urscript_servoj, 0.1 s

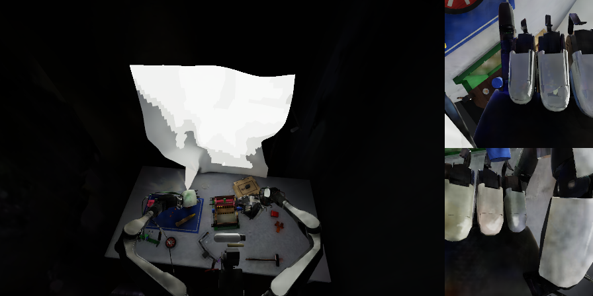R joints -26 -74 93 -147 65 -117, 473 -109 73, 74 52 -43, 50 -1 86, 18, tips 44 94 68, 46 49 74, 26 76 6, 41 75 -7, 54 72 -21. L joints 41 -65 92 -111 46 -144, 503 213 36, -16 -6 -99, 36 -93 0, 75, tips 41 -121 71, 42 -21 75, 25 -71 7, 30 -78 -18, 50 -69 -22. Camera -42 23 1209, 64 -3 -77, -3 -100 1
servoj([-0.4622, -1.2996, 1.6303, -2.5635, 1.1281, -2.0353]) # right
rq_move(207) # right
set_thumb([0.044, 0.094, 0.068]) # right
set_index([0.046, 0.049, 0.074]) # right
set_middle([0.026, 0.076, 0.006]) # right
set_ring([0.041, 0.075, -0.007]) # right
set_little([0.054, 0.072, -0.021]) # right
servoj([0.7239, -1.1349, 1.6058, -1.9348, 0.7958, -2.5080]) # left
rq_move(51) # left
set_thumb([0.041, -0.121, 0.071]) # left
set_index([0.042, -0.021, 0.075]) # left
set_middle([0.025, -0.071, 0.007]) # left
set_ring([0.030, -0.078, -0.018]) # left
set_little([0.050, -0.069, -0.022]) # left

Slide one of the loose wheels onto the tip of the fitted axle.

rq_move(255) # right
servoj([0.7520, -1.1584, 1.6268, -1.9667, 0.8051, -2.4813]) # left
rq_move(56) # left
